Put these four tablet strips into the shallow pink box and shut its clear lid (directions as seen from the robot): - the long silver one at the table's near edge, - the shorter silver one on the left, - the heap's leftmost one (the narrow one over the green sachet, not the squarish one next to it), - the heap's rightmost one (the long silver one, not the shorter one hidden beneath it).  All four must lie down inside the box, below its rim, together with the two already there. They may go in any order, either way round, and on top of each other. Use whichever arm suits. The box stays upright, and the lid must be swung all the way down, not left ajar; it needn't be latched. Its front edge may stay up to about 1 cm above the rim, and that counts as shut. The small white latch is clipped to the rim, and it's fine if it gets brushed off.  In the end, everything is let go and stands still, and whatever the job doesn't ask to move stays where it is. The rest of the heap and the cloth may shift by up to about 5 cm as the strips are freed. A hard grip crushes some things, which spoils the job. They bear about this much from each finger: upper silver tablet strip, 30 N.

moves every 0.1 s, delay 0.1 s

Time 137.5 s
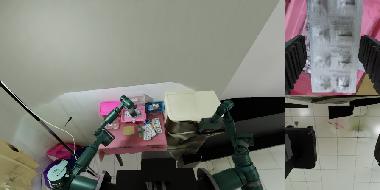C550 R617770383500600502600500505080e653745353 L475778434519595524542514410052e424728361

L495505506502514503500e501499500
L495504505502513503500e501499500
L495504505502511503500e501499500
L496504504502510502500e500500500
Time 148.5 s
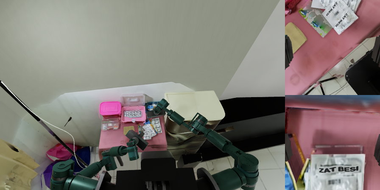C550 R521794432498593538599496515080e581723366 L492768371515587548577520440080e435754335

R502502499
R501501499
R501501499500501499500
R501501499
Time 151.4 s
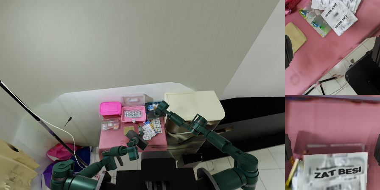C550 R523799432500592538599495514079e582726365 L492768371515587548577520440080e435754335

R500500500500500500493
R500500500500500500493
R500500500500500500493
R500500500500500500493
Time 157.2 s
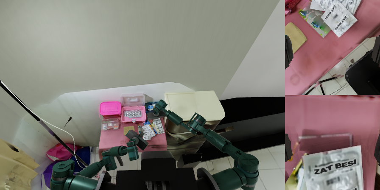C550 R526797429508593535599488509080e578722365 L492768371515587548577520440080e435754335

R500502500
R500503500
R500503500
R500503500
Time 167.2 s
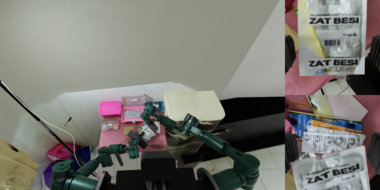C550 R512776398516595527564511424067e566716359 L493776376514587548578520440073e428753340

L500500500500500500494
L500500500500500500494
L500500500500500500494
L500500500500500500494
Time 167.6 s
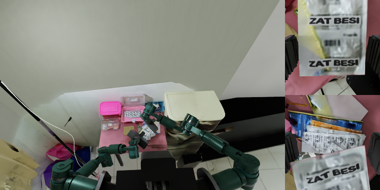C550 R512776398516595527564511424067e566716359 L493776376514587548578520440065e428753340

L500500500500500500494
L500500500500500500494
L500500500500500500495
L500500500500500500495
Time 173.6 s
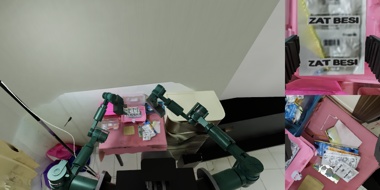C550 R524748414516595527565511424080e573698369 L458781439540591515507513401062e413730363

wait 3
L506514502500501500500
L512527504
L511523502
L509518502
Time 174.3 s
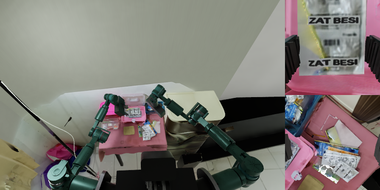C550 R524748414516595527565511424080e573698369 L460788441540590515507513401062e415730363

L509519503
L507514502
L505508501
L502504501499500500514
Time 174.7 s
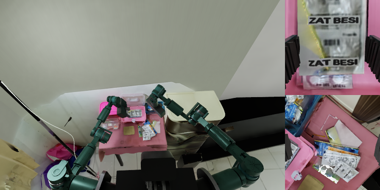C550 R524748414516595527565511424080e573698369 L463795441540591514507513401062e418729363

L500501500499500500510
hold
hold
hold
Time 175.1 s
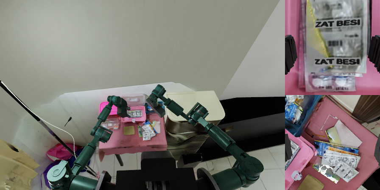C550 R524748414516595527565511424080e573698369 L463795442540591514506513401072e418728363

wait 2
L498494499
L495489498
L490477497
L485466495
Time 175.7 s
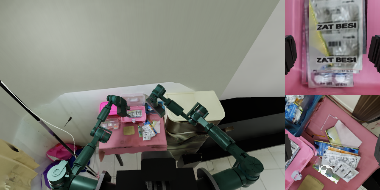C550 R524748414516595527565511424080e573698369 L463791441540590514506513401072e417729363

L489464499506500503495
L496463504511499505495
L498464506512498505494
L497463508512498505494
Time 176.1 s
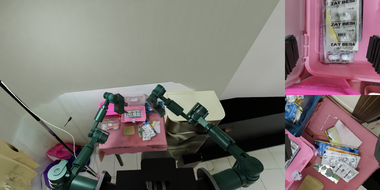C550 R524748414516595527565511424080e573698369 L459775442536590524507524403067e413732362

L497463508512498505494
L498462508512498505494
L498462508512498505494
L498462508512498505494
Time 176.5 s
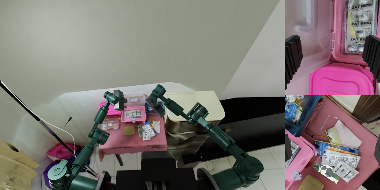C550 R524748414516595527565511424080e573698369 L457759445527587541507541409059e413732362

L498479505507499503494
L499495501501500501494
L500500500500500500494
L500500500500500500494
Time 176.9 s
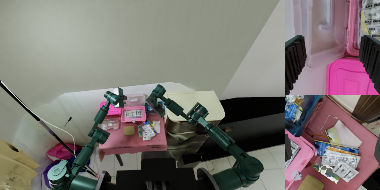C550 R524748414516595527565511424080e573698369 L457751447523584549506549413052e414730362

L500500500500500500494
L500500500500500500494
L500501500500500500494
L500500500500500500494
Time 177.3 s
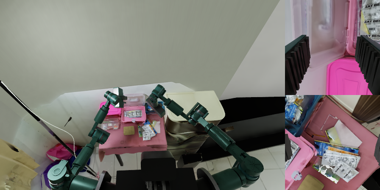C550 R524748414516595527565511424080e573698369 L457751447523584549506548413044e414730362

L500500500500500500494
hold
hold
hold
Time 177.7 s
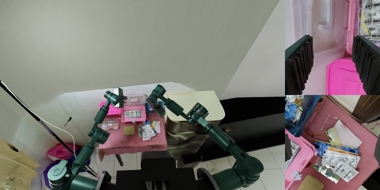C550 R524748414516595527565511424080e573698369 L457751447523584549506548413038e415730362

hold
L502500511502499500500e508498500
L507502533506497501500e523494499
L512508542508498503500e533491497
L512508530506500503500e528492497
L506504511e512496498
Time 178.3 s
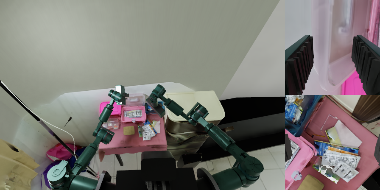C550 R524748414516595527565511424080e573698369 L459754460519581556507555417038e422728362

L502501502
hold
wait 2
L500501499
L500504498
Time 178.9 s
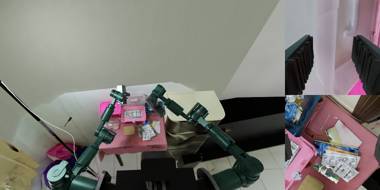C550 R524748414516595527565511424080e573698369 L460754461519580556506556418038e425728361

L500505498
L501503499
L501503500
L500504500
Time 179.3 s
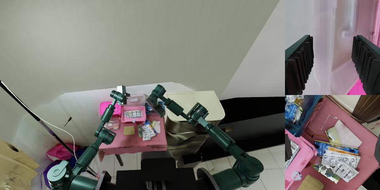C550 R524748414516595527565511424080e573698369 L460755461519580557506557418038e425729361

L500504500
L500504500
L500503500
L500503500e493500502
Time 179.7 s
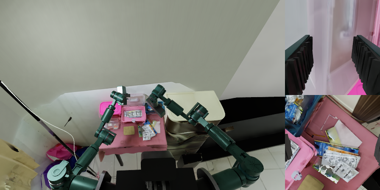C550 R524748414516595527565511424080e573698369 L460757461519580557506557418038e425730361

L500503500e493500502
L500500500
L500500500
hold
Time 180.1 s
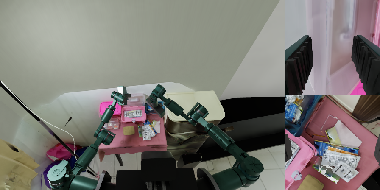C550 R524748414516595527565511424080e573698369 L461757461519580557506557418038e424730361

hold
L500500493
L500499487
L500501485
L501502486
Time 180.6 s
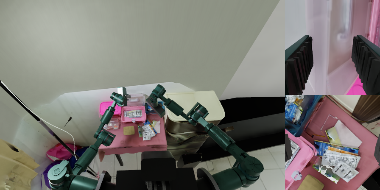C550 R524748414516595527565511424080e573698369 L461756458519580557506557418038e423732360

L500502488
L499502493
L500502494
L500502493
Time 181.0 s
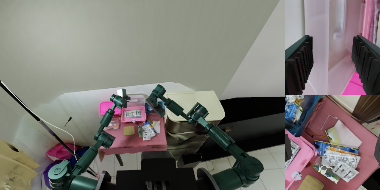C550 R524748414516595527565511424080e573698369 L461756454520579558506558418038e423735358

L500502494e493504500
L500502494e492503500
L499502494
L499502495
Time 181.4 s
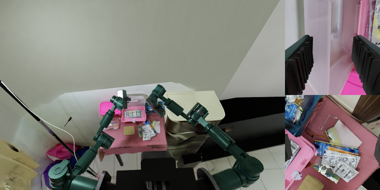C550 R524748414516595527565511424080e573698369 L462757451519579558506558418038e421737357

L500502496
L500502498500500500540
L499502499500500500540
L499501499500500500533
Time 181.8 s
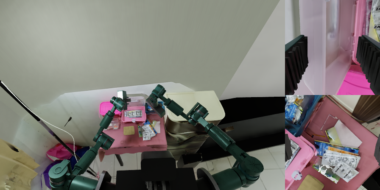C550 R524748414516595527565511424080e573698369 L462757450520580557506557418053e421738356

L500500500500500500522
L500501500500500500510
hold
hold
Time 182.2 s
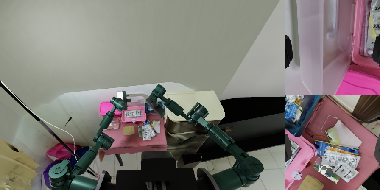C550 R524748414516595527565511424080e573698369 L462758450520580557506557418080e421738356

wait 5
L500502509
L499505518499500501500
L499512515
L500517511
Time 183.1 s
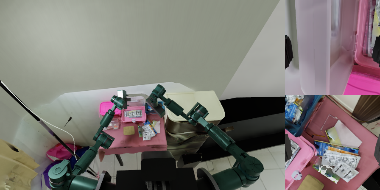C550 R524748414516595527565511424080e573698369 L461760454519581556506556418080e421737357

L500516498502500500500
L500510487504500500500
L500507480505500500488
L501506476506500500488
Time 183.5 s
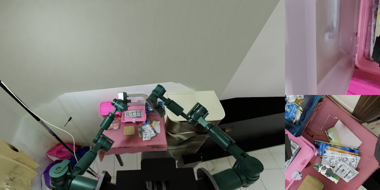C550 R524748414516595527565511424080e573698369 L462764452519577560506561421077e420742353

L500508476508500501487
L500509477509500501490
L500513477508500500495e485528473
L500517477508500500500e484527471
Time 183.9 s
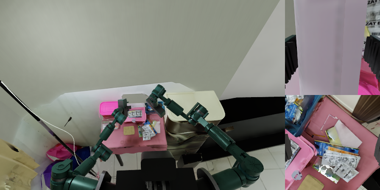C550 R524748414516595527565511424080e573698369 L462768442518570569505569428062e417755342

L500519479509500501500
L500519481509500501500
L500518485507500501500
L500517488506500501500
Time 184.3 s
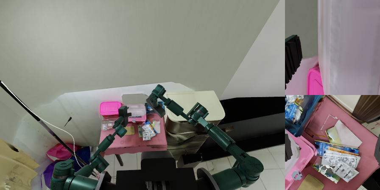C550 R524748414516595527565511424080e573698369 L462775434517561578505578438061e412765329

L500512490504500500500
L500507492
L500505490496500500508
L500503488492500500508
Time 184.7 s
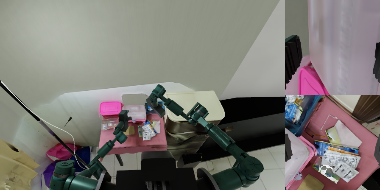C550 R524748414516595527565511424080e573698369 L462780429516558580504580440064e410769322

L500502492495500500500
L501501493495500500511
L500501492492500500511
L501501493492500499500
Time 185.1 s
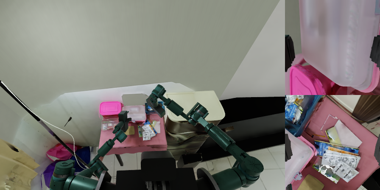C550 R524748414516595527565511424080e573698369 L462781425516566574505574433078e411768324

L501501494494500499500
L501500496497500500500e497496507
L500502498497500500500e496496508
L500504499495501500500
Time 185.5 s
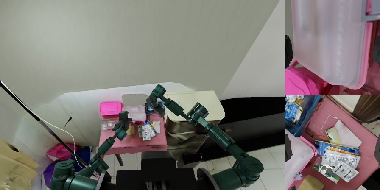C550 R524748414516595527565511424080e573698369 L464781423518571568505568427080e413766327

L500505499495500500500
L500504499496500500500
L500502499
hold
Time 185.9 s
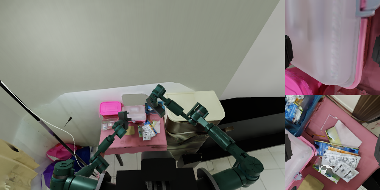C550 R524748414516595527565511424080e573698369 L463783423518575564506564423080e413765329

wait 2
L500502500
L500505500
L500506500
L500504500500499499500
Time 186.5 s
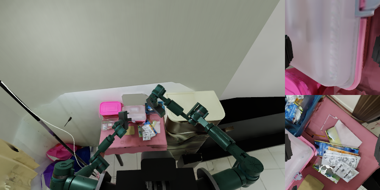C550 R524748414516595527565511424080e573698369 L463784423518575563506563423080e413765329

L500504500
L501505500
L500504500
L500503500
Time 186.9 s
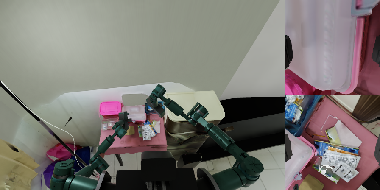C550 R524748414516595527565511424080e573698369 L463786423518575563506563423080e412766328

L500503500
L500503500e494500501
L500503500e494500501
L499503501
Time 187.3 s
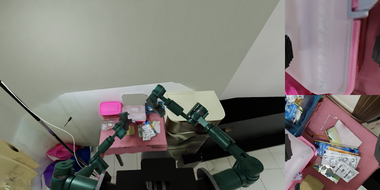C550 R524748414516595527565511424080e573698369 L463787422518575563506563423080e412766328

L500503500
L500500500
L500500500
hold
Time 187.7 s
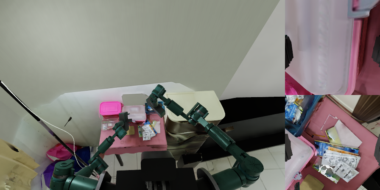C550 R524748414516595527565511424080e573698369 L464788423518575564507564423080e411766328

hold
L500492498
L500484497
L501473487
L501463478
L501461471
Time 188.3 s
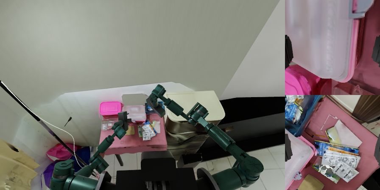C550 R524748414516595527565511424080e573698369 L463780419518575563507563423080e413765329

L501460466
L501477480
L501494496
hold
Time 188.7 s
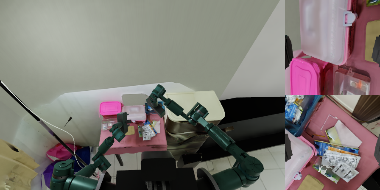C550 R524748414516595527565511424080e573698369 L465766409519575563506564423080e418763331

hold
hold
hold
hold
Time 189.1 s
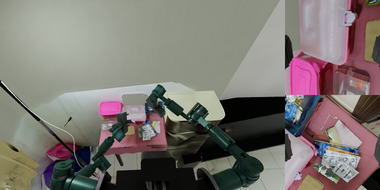C550 R524748414516595527565511424080e573698369 L465766409519575563506564423080e418763331

hold
hold
hold
hold
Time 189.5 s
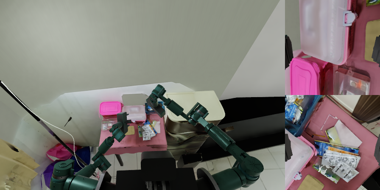C550 R524748414516595527565511424080e573698369 L465766409518575563506564423080e418763331

hold
hold
hold
hold
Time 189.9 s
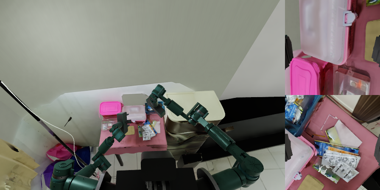C550 R524748414516595527565511424080e573698369 L465766409518575563506564423080e418763331

done
